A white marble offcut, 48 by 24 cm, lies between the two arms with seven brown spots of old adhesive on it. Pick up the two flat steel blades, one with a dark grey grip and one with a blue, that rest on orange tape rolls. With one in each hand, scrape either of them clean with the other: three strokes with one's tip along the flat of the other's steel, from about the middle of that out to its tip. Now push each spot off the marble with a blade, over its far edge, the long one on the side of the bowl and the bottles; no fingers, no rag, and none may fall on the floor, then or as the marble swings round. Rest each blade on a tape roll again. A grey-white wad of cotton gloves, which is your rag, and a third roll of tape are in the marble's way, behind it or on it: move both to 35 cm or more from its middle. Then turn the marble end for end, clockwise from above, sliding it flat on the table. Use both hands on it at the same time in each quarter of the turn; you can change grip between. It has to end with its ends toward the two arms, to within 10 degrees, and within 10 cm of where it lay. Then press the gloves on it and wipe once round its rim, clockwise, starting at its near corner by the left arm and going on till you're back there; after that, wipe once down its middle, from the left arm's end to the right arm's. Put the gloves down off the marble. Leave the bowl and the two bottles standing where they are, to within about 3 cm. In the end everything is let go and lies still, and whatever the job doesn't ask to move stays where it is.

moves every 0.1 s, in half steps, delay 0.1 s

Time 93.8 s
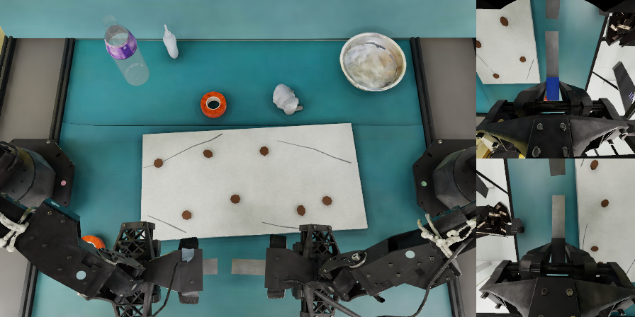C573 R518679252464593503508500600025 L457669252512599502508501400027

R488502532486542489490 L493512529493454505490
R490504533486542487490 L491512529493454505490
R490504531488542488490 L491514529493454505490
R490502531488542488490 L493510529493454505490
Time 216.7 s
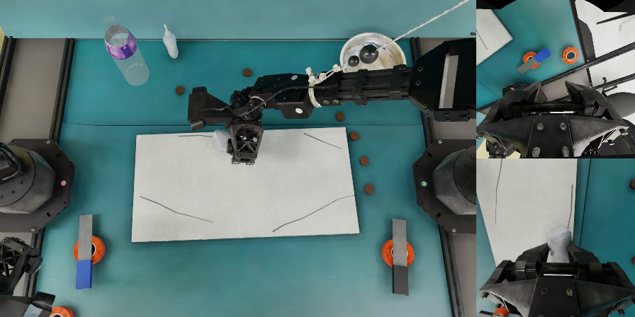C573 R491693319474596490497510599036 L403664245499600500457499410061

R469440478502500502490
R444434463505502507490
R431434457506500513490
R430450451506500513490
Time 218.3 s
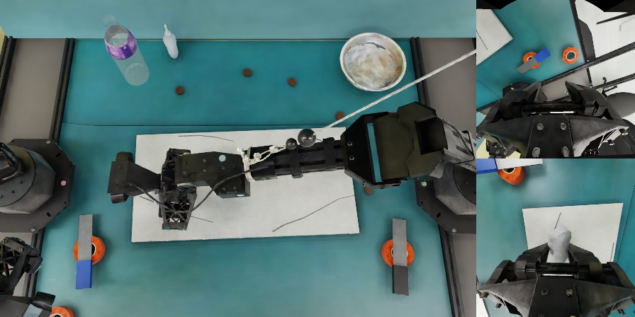C573 R458690287472596500500500600036 L403664245499600500457499410061

R472484497500502512490
R475492504500502512490
R477494504498502512490
R482492501498502510490
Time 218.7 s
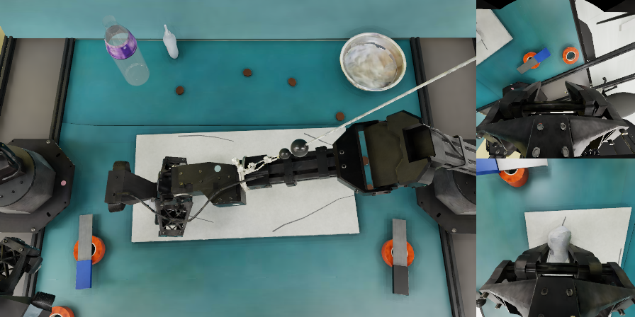C573 R456692286470595501500499600036 L403664245499600500457499410061

R485490503499502508490
R489490504499502506526
R491488503499502504526
R494486501497502504521
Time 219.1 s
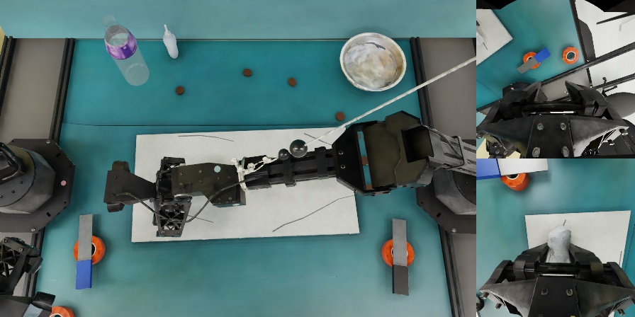C573 R455693286468595501500499600047 L403664245499600500457499410061

R495488495497502504505
R494488491
R495488493
R495488493
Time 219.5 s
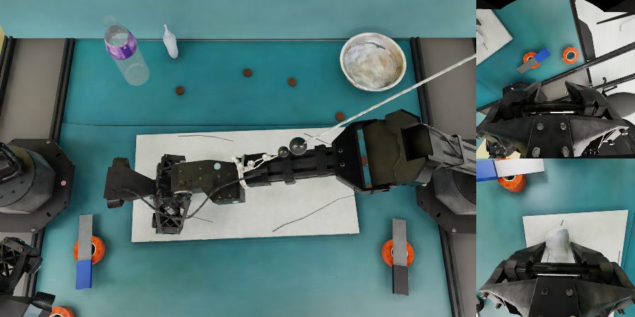C573 R455693287468595501502500600060 L403664245499600500457499410061

R503468492
R511446496
R523412496
R524380500
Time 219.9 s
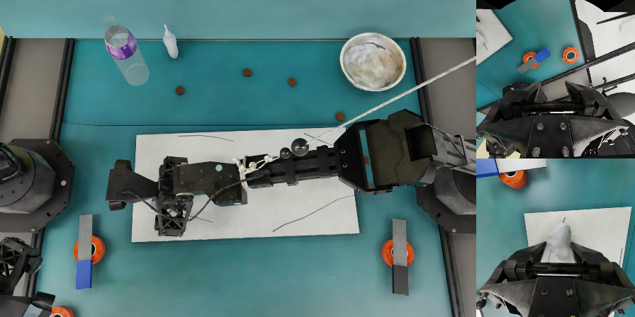C573 R457692285469595500501500600060 L403664245499600500457499410061

R519376507501500508500
R514394511501502508500
R508428512501502506500
R500450512501502506500
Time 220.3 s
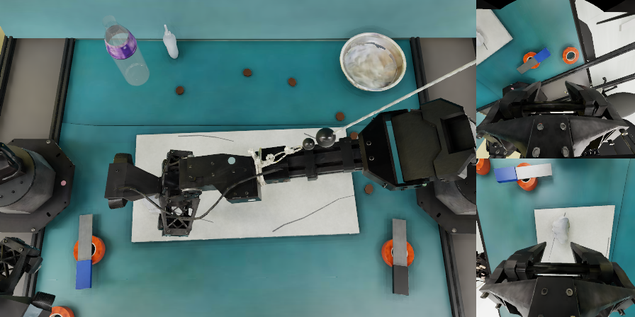C573 R461678284469595500501500600060 L403664245499600500457499410061

R498464512
R494466511499502506500
R494464509499502506500
R494464509501500506500
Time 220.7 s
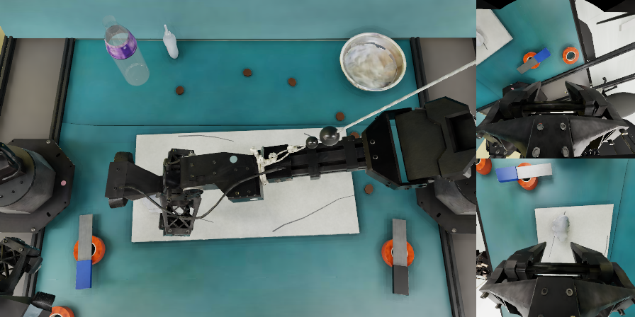C573 R462677284470595500501500600060 L403664245499600500457499410061

R492468511501500506500
R494478511
R495488507
R497492508
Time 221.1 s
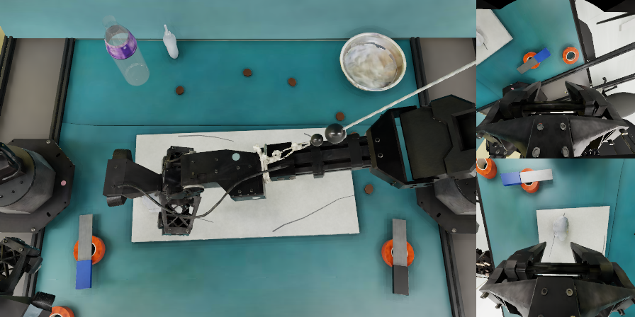C573 R461674284468595500501500600060 L403664245499600500457499410061

R497494508
R497498506
hold
hold
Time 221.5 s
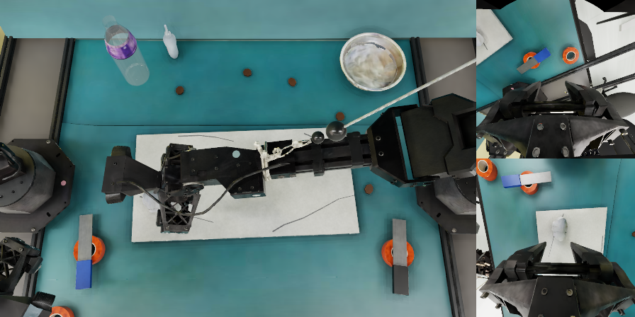C573 R461673285467594500501500600060 L403664245499600500457499410061

hold
hold
R489510502493498507500
R479518504485496514500
R471530513478496518500
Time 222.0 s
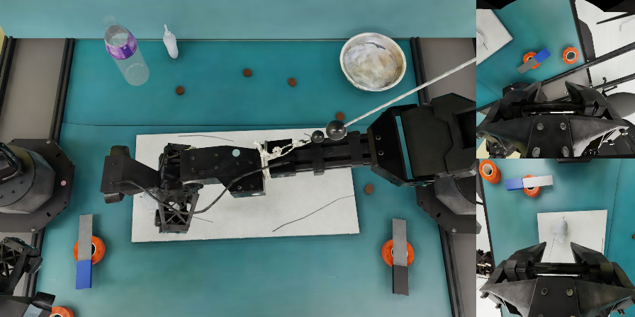C573 R459673285464593497499502600060 L403664245499600500457499410061

R469540517472496521500
R474550511474498518500
R483564505480500511500
R497574493489500502500
